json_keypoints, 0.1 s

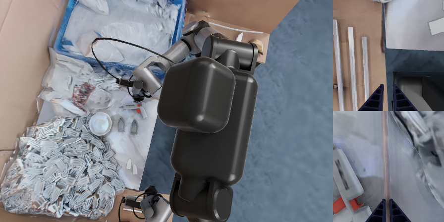R 311 -146 50, 30 4 -95, -4 -100 -6, 7. L 158 321 56, 31 -7 -95, 6 -99 9, 13. Camera 108 105 1252, 4 -16 -99, -98 -22 0
{"right": {"points": [275.1, -151.8, 163.9, 311.8, -133.2, 50.3, 310.8, -159.8, 48.8]}, "left": {"points": [121.5, 329.0, 169.7, 159.3, 304.1, 57.3, 157.4, 337.3, 54.3]}}

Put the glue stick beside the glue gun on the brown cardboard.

{"right": {"points": [273.1, -159.3, 202.5, 310.7, -127.5, 92.7, 310.0, -147.0, 88.6]}, "left": {"points": [148.7, 303.7, 195.6, 187.6, 258.5, 90.1, 186.1, 290.2, 81.2]}}
